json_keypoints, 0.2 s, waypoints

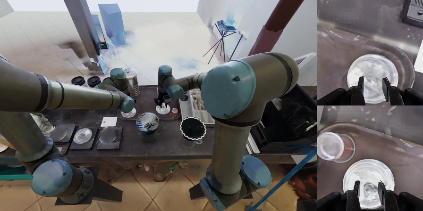R 477 -64 40, 0 0 -100, -26 97 0, 34. L 454 188 41, 0 0 -100, -26 97 0, 35. Camera -106 -4 772, 63 -3 -78, -3 -100 1
{"right": {"points": [477.4, -64.0, 160.2, 484.2, -90.8, 40.3, 470.3, -38.1, 40.1]}, "left": {"points": [453.6, 187.5, 160.8, 446.4, 214.0, 40.8, 460.8, 161.1, 40.8]}}

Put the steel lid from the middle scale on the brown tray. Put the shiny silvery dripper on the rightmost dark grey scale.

{"right": {"points": [445.3, -75.5, 242.6, 448.5, -91.4, 119.5, 428.8, -31.3, 127.7]}, "left": {"points": [425.6, 226.1, 213.7, 417.2, 255.6, 93.6, 433.7, 195.6, 93.8]}}
